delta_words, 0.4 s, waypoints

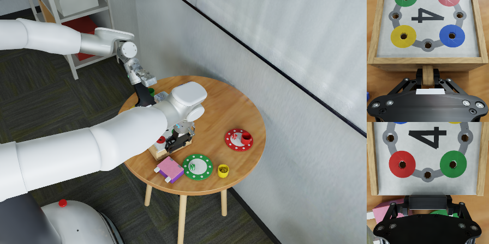R -4 855 635, -12 98 17, 83 0 55, 50. L -105 867 787, 34 79 -51, -84 0 -55, 14. Camera 911, 2 75 66, 100 -2 0

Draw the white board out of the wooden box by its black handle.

R right 29 down 1 near 44 tipaway 0 close 42 L near 1 tipaway 0 close 14
